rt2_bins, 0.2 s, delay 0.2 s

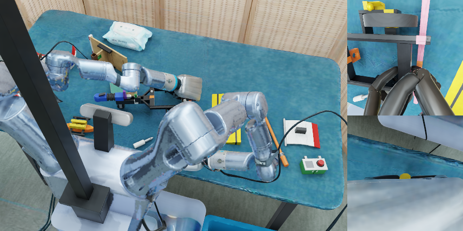R 201 -161 36, 26 12 -96, -30 95 4, 15, tips -5 100 108, -24 112 138, -25 80 84, -39 82 69, -57 80 62. L 451 -104 57, -5 20 -98, 31 -93 -20, 20, tips 25 94 112, 55 112 138, 46 80 85, 53 84 62, 67 80 48. Camera -353 -277 1058, 57 15 -80, 27 -96 1

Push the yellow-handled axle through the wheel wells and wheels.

0 132 129 129 128 128 128 255 128 128 128 128 128 128 128 128 128 128 128 128 128 128 128 128 128 128 128 128 128 255 128 128 128 128 128 128 128 128 128 128 128 128 128 128 128
